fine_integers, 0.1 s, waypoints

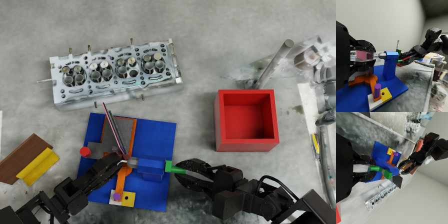R 298 -31 93, 44 75 -49, 86 -20 47, 19. L 328 130 130, 59 -78 -20, -25 6 -97, 26. Camera 156 16 993, 32 -3 -95, -9 -100 0
29804,-3146,9345,-17451,-18188,-14392,1926,32796,13005,12959,-8803,20450,-17591,2573

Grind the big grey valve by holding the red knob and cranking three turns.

29753,-3105,9426,-17385,-18141,-14437,0,32796,13005,12959,-8787,20543,-17654,3791
